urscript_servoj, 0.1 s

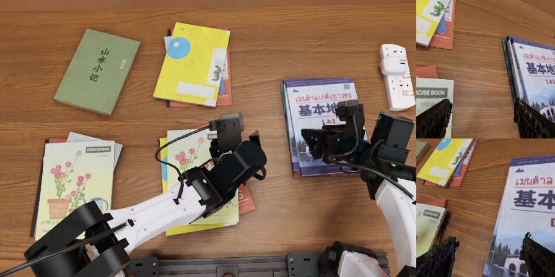R joints -15 69 33 -19 -38 -10, 303 -226 128, 63 45 -63, 28 -89 -36, 57. L joints -57 92 47 6 -26 -50, 296 -56 124, 74 -33 -58, -8 -90 42, 57. Camera 32 35 897, 32 -1 -95, -3 -100 0
servoj([-0.2532, 1.2108, 0.5811, -0.3232, -0.6571, -0.1762]) # right
rq_move(92) # right
servoj([-0.9921, 1.6105, 0.8116, 0.0997, -0.4519, -0.8800]) # left
rq_move(94) # left

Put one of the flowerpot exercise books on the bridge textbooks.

servoj([0.0691, 0.9788, 0.3672, -0.1708, -0.3720, 0.2135]) # right
rq_move(91) # right
servoj([-0.9031, 1.3934, 0.6149, 0.0352, -0.2993, -0.7956]) # left
rq_move(91) # left
